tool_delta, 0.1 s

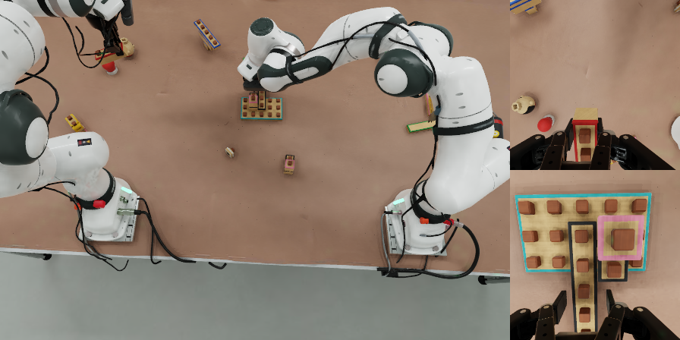R 19 1109 765, 0 100 7, -100 0 2, 56. L -432 838 728, 0 100 0, 20 0 -98, 32. Camera 1138, -1 93 36, 100 1 0

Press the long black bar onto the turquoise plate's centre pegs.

R502498500500501500499 L500500500500500500469
